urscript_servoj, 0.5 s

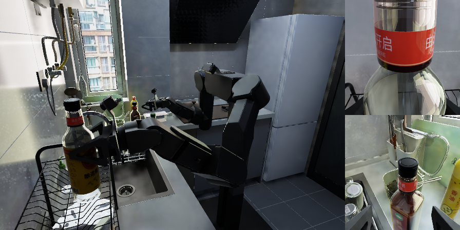R joints 12 21 -16 -129 -9 -29 46, 450 -435 232, 83 -51 -20, -53 -85 -1, 62. L joints 51 -34 1 73 33 -13 -43, 765 438 422, 99 -4 -10, -4 -100 -2, 62. Torso joints 40. Base. Camera 688 892 649, -29 -89 -34, -95 31 0
servoj([0.2059, 0.3676, -0.2805, -2.2534, -0.1648, -0.5034, 0.8026]) # right
rq_move(96) # right
servoj([0.8984, -0.5929, 0.0153, 1.2725, 0.5810, -0.2212, -0.7572]) # left
rq_move(97) # left
set_torso([0.040])
set_base([0.000, 0.000, 0.0000])

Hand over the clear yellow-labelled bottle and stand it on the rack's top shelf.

servoj([0.2059, 0.3747, -0.2805, -2.2427, -0.1609, -0.5047, 0.8026]) # right
rq_move(95) # right
servoj([0.9780, -0.5292, -0.0551, 1.0140, 0.4838, -0.2261, -0.5569]) # left
rq_move(200) # left
set_base([0.000, 0.000, -0.0007])
